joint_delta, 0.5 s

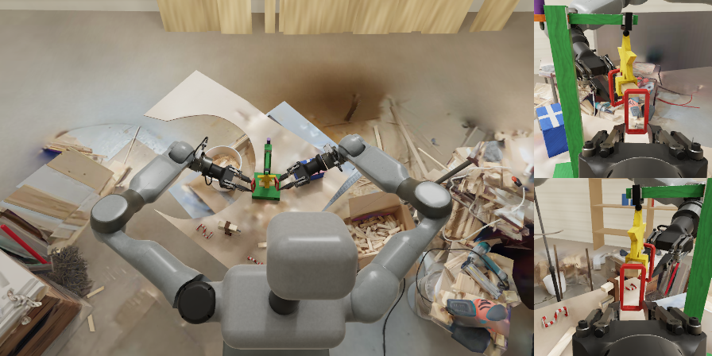R joints 34 45 -84 77 77 15 -75, 444 -6 185, -35 87 -35, 92 38 3, 32. L joints 141 37 -91 -80 -76 -17 75, 437 99 186, -27 -90 -34, -96 29 0, 32. Camera -119 35 1295, 47 0 -88, 0 -100 -1

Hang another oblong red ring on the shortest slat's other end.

R502499499516495496514468 L500500500500500500500468
